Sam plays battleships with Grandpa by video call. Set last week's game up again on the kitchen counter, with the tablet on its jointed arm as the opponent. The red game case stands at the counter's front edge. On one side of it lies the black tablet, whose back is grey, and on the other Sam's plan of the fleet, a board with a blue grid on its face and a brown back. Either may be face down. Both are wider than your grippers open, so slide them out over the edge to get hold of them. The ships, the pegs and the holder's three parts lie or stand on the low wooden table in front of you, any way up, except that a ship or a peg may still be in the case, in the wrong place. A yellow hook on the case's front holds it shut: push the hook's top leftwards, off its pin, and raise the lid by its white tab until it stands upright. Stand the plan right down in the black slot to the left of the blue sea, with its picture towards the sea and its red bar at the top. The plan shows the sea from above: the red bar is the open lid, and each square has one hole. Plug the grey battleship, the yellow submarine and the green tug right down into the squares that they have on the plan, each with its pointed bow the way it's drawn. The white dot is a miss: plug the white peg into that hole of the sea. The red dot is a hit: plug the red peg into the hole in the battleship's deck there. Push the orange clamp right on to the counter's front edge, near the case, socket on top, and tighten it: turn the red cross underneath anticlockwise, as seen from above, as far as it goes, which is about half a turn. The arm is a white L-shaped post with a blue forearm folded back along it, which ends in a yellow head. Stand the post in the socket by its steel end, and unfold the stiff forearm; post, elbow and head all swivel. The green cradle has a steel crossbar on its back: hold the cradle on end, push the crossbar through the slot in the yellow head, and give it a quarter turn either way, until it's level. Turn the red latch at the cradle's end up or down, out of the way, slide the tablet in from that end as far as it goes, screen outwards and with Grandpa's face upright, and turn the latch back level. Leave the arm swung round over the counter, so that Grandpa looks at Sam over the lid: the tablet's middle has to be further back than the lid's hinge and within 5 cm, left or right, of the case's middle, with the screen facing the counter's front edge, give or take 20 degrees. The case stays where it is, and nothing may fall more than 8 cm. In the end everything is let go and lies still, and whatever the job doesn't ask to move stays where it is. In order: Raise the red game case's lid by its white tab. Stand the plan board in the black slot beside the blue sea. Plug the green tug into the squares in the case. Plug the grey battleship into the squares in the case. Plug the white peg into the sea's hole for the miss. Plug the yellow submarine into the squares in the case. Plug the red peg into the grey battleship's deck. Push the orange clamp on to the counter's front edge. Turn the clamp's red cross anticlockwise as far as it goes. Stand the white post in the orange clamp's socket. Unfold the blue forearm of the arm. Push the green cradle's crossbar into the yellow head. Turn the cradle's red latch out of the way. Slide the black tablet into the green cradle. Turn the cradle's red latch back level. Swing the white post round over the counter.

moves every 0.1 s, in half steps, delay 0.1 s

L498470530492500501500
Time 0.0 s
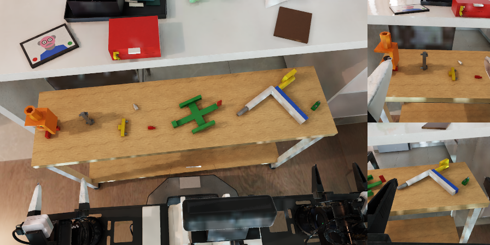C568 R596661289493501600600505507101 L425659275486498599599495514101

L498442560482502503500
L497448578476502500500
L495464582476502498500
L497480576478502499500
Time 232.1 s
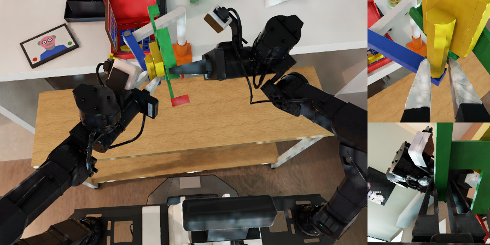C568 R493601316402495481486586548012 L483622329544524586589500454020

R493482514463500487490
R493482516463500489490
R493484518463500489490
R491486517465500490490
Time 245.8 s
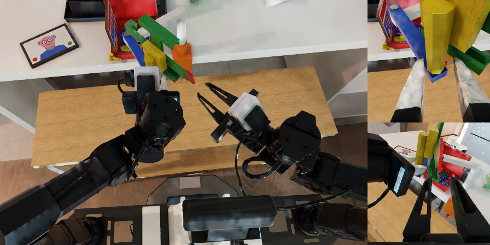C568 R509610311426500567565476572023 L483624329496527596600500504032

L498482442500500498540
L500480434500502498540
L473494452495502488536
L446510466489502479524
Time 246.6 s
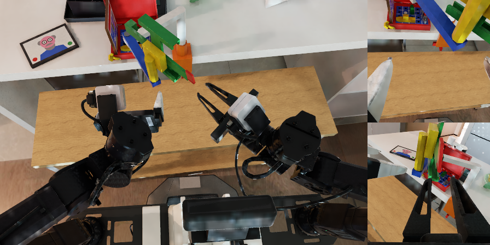C568 R509610311426500567565476572023 L472625316503536593598481504101

L449532515489490479500
L448538525490488473500
L452534523491488479500
L454532529491486481500
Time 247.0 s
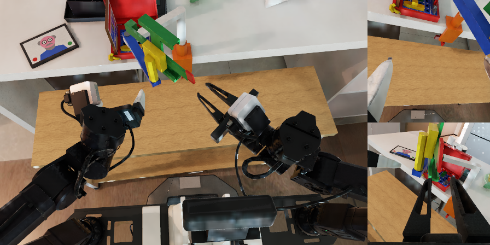C568 R509610311426500567565476572023 L462632320504542590593466511101

L453534537493486478500
L453534537493484480500
L451540539491484481500
L451536545493484478500
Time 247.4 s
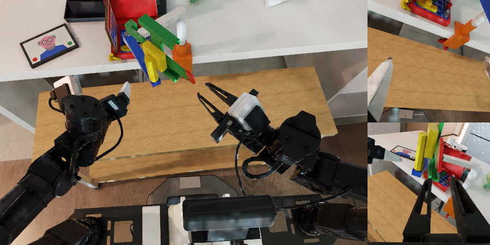C568 R509610311426500567565476572023 L455637326504545589586453520101

L449536545495484480500
L447538543495484482500
L445536544495482480500
L441536546495482478500
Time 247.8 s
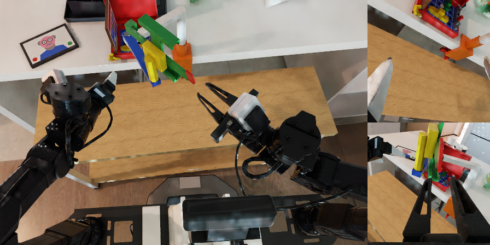C568 R509610311426500567565476572023 L446643334502547588576442529101

L441538546497482480500
L439538544497482480500
L439540542497484480500
L456528527497488488500
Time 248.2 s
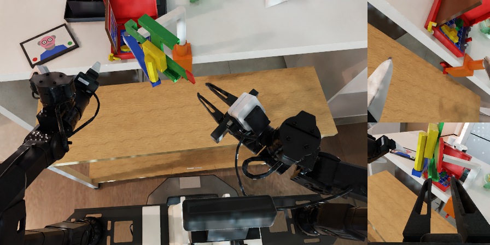C568 R509610311426500567565476572023 L435649343500547588562431537101

L456530525497488488500
L450532531499488484500
L435534538501484480500
L454530525499488486500
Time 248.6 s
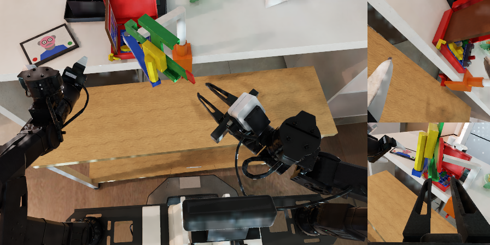C568 R509610311426500567565476572023 L426654349498547588552425541101

L454530523499488488500
L448532527501486484500
L434536532501484480500
L454532523497490486500
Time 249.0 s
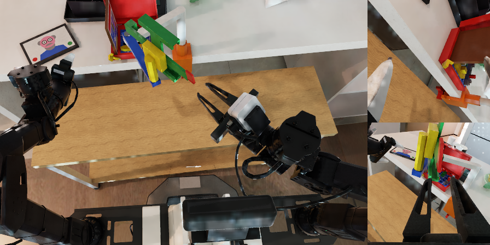C568 R509610311426500567565476572023 L417659354495547588539420545101

L453530521499488488500
L448534525501486484500
L434540528503484482500
L455536517499490486500
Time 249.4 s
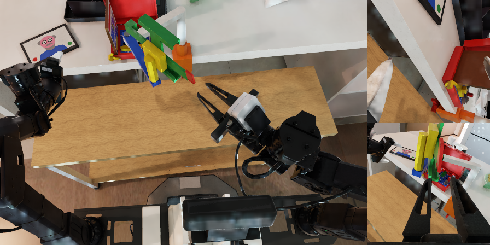C568 R509610311426500567565476572023 L407664358493547588527416547101

L455536515501490486500
L449536519503488482500
L438542522503484482500
L453540515499488486500
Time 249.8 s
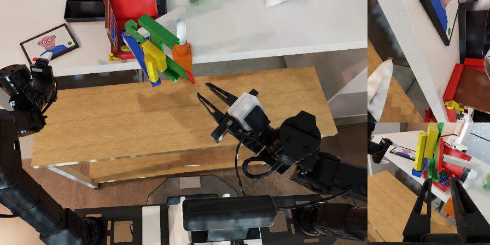C568 R509610311426500567565476572023 L398671362491546588514413547101

L465532512499492488500
L469528510501492490500
L467524510503492490500
L473524508501494492500
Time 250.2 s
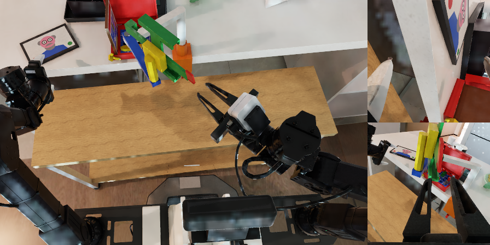C568 R509610311426500567565476572023 L391676364490546588504412547101

L480520507500496494500
L484512505500496494500
L486512503500496494500
L486512503500496496500
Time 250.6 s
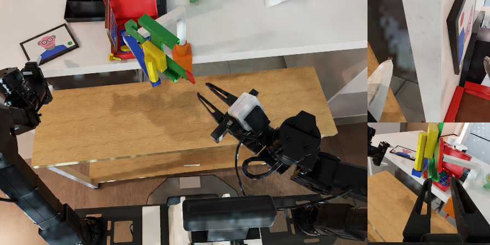C568 R509610311426500567565476572023 L387680365489546588498411547101

L486512503500496496500
L486510505502496496500
L490506503
L496506502
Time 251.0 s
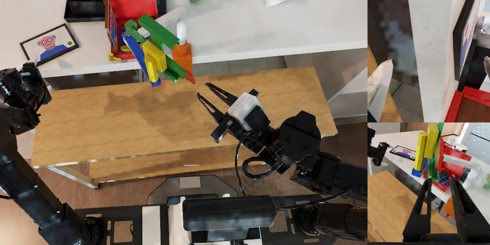C568 R509610311426500567565476572023 L385681366488546588495411546101

hold
hold
hold
L497506522498500498500
L493510542
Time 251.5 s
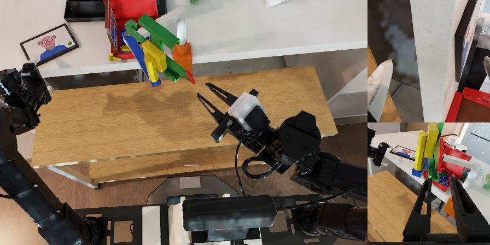C568 R509610311426500567565476572023 L385682367488546588495411546101

L493512552
L495514546498502498500
L497512538
L498516524
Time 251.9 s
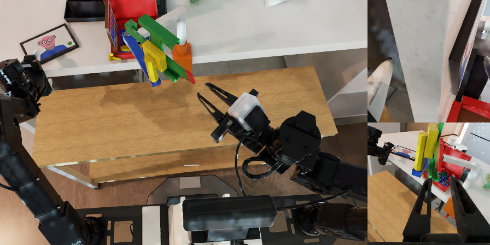C568 R509610311426500567565476572023 L383683375489546588494411546101

L501520512
L502522504
L500514502
L500512502
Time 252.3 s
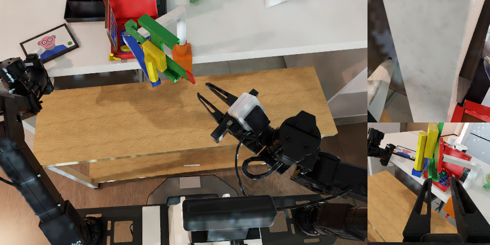C568 R509610311426500567565476572023 L383686377489547588494412546101

L502514500
L502518500
L502520498
L502520498
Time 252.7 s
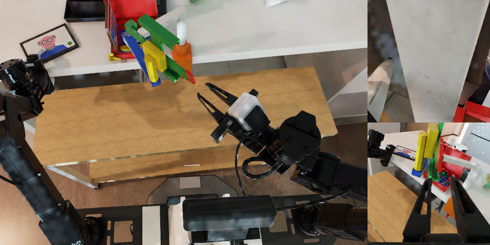C568 R509610311426500567565476572023 L382687378489545589495411545101

L502518496
L502518494
L504518494
L504518494
L504518494
L502516494
L502516494
L502516496
L502514496
L502514496
L502514496
L502512496
L502512496
L502512496
L502510496
L502510496
L502512496
L502512496
L502510496
L502512496
L502512496
L499510482
L496510466
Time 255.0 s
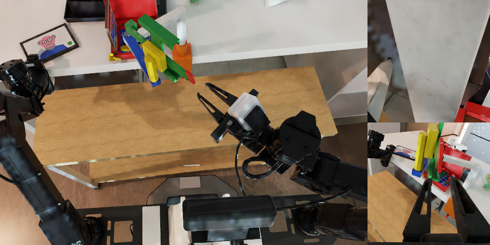C568 R509610311426500567565476572023 L382687378489544589495410544102

L495510454
L489512447
L487512451
L487510455496496498500
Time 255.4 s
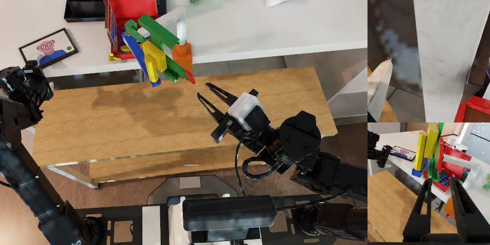C568 R509610311426500567565476572023 L382687372490544589496410543102

L489512461496496498500
L490512473494496498500
L490512475494496498500
L490512475494498498500
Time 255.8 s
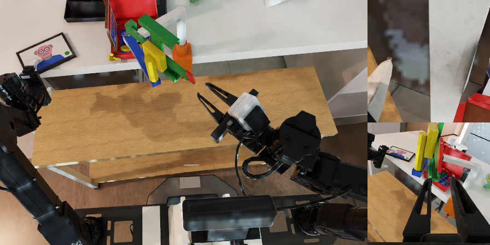C568 R509610311426500567565476572023 L382687368490544589495410543102

L488512471
L490512471
L490512471496496500500
L490512475496496500500
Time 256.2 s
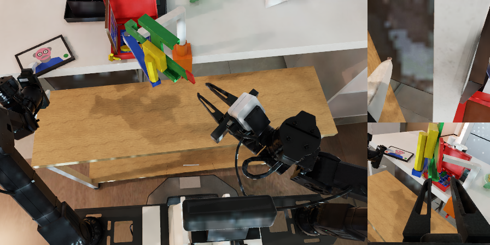C568 R509610311426500567565476572023 L381687365491544589495410543102

L491512483496496498500
L493512487494496498500
L493512487494496498500
L493512487494496498500
L493512487494496500500
L493512487494496500500
L493512487494496498500
L493512487496496498500
L493512487496496498500
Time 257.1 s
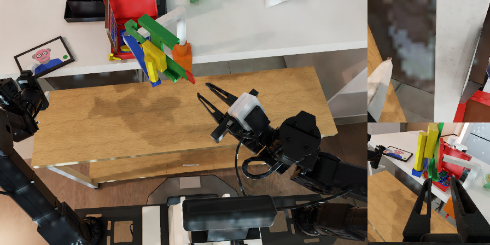C568 R509610311426500567565476572023 L381687364490544589495410543102

L493512489494496498500
L493512489494498498500
L493512489494498498500
L493512489
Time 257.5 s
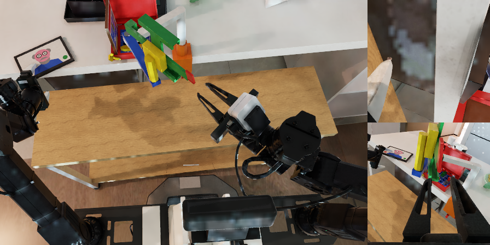C568 R509610311426500567565476572023 L381687364490544589495410543102

L493512489496496500500
L493512489496496500500
L492496493496496500500
L492482495496496498500
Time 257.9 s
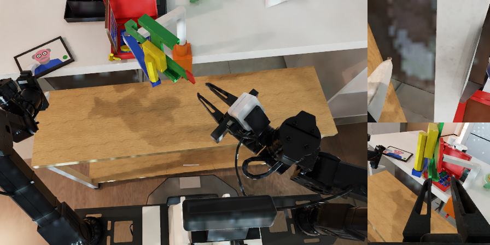C568 R509610311426500567565476572023 L381687364490544589495410544102

L492468499
L492454503
L491456507
L491458509508498505500
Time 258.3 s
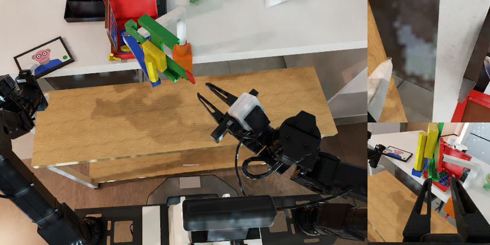C568 R509610311426500567565476572023 L381687362491550586492413549102

L489460511510498507500
L489460511512498507500
L489460511512500507500
L489460511512500507500
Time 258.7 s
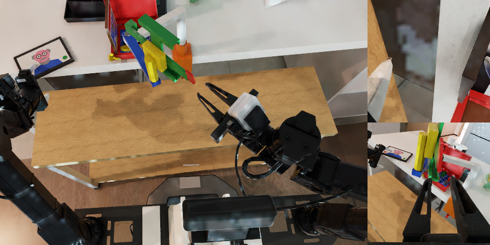C568 R509610311426500567565476572023 L381687362491551585491414550102

L491462511512500507500
L493472510510500505500
L496480506506500502500
L498492502
L498494502
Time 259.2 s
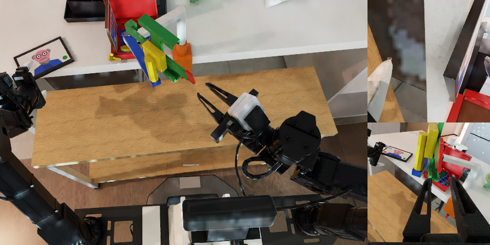C568 R509610311426500567565476572023 L380683363489548587493412547102

L500498500
hold
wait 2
L504498470
L508494440
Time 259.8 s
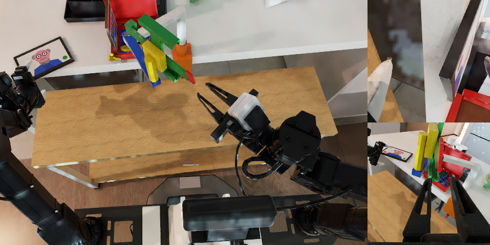C568 R509610311426500567565476572023 L380683363490547588493412547102

L506494438
L506490438
L509490430
L506494436
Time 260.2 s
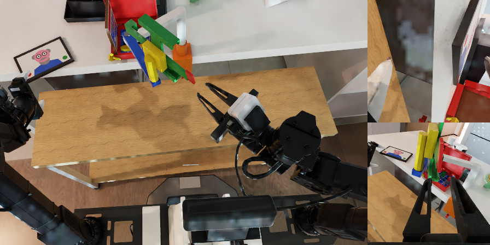C568 R509610311426500567565476572023 L382682351490547588493412547102

L476476470512506503500
L448458499524516504500
L431452509530518502460
L435460514528520500460
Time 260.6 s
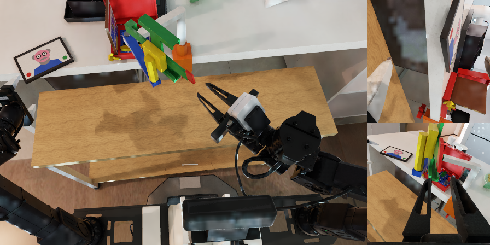C568 R509610311426500567565476572023 L377675346497537593497407537095

L449472513526522500460
L455478511524522500467
L467490508522526497479
L475498508522528497491
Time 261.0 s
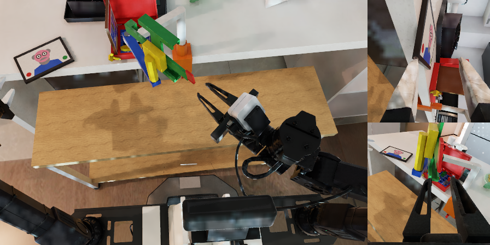C568 R509610311426500567565476572023 L369668348514519597502402519040

L489514511520528497500
L501526514518528495500
L513536515512522495500
L517538513506516496500
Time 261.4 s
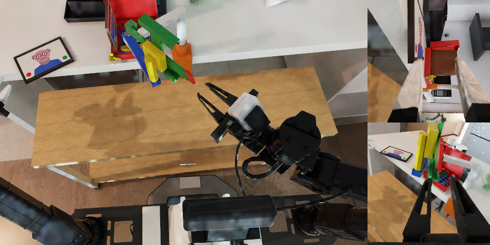C568 R509610311426500567565476572023 L368669350533505594502400504035

L519530511502512498500
L517522511502510498500
L513516509502508498500
L512514507502506500500
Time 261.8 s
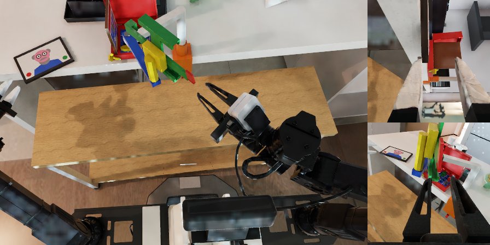C568 R509610311426500567565476572023 L371674352541502591501400501035

L512516507502506498500
L514514507502506498500
L514516507502506498500
L510510505
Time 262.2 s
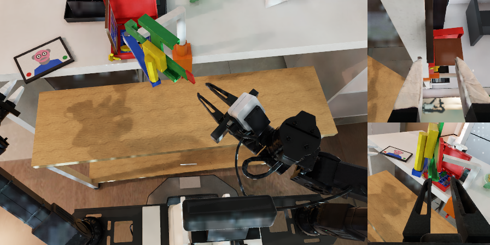C568 R509610311426500567565476572023 L373675353544500590501400500035

L504506504
L502502502
hold
L504502502
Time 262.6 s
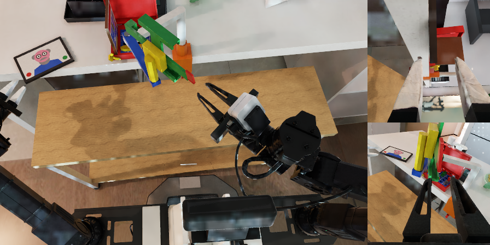C568 R509610311426500567565476572023 L373676353545499589500400499035

L504502502
hold
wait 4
L509502517
L518504531
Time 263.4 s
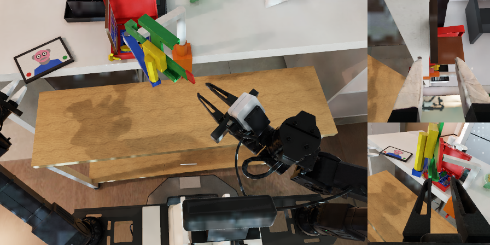C568 R509610311426500567565476572023 L374676354545499589500400499035

L524504538
L522504534
L516502529
L514500527
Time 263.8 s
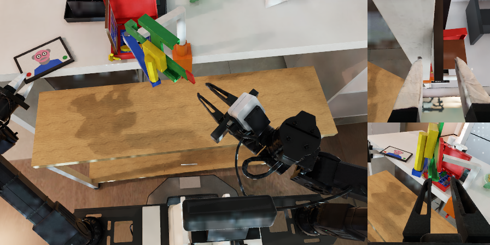C568 R509610311426500567565476572023 L378677360545499589500400499035

L507500516500500502465
L502498506500500502465
L498500500500500500479
L498502500500500500492
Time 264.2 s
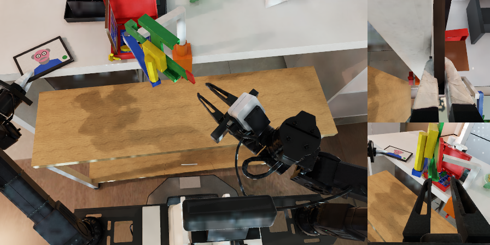C568 R509610311426500567565476572023 L379677363546500589500400499009

L498502500500500500492
L498502500500500500492
L498490500
L498478500
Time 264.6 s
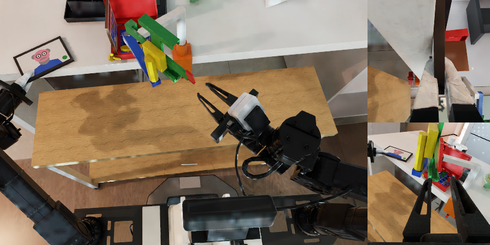C568 R509610311426500567565476572023 L379677363546500589500400499009

L498456500
L498438500
L498444500
L498462500506498504492
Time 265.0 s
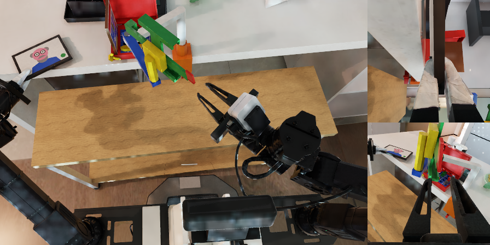C568 R509610311426500567565476572023 L379673363546501589498400502009

L500484500
L500490500
L500488500
L500488500
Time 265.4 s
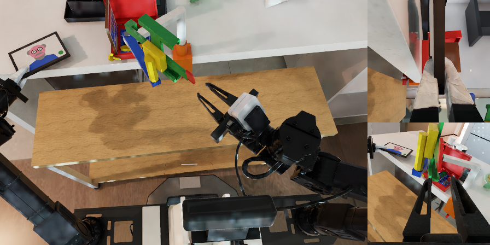C568 R509610311426500567565476572023 L379671363545501589498400501009

L500488500
L500492500
L500496500
hold
